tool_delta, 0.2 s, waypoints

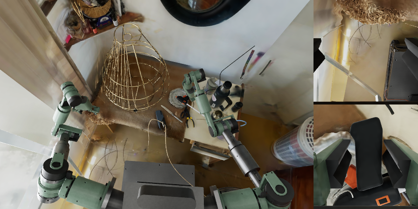R 251 1288 584, 21 97 13, 50 1 -86, 35. L -385 1152 406, 0 100 -2, 100 0 -5, 75. Camera 1338, 2 93 37, 100 -2 0

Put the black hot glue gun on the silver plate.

R509492502502500494465 L500500500500500500500
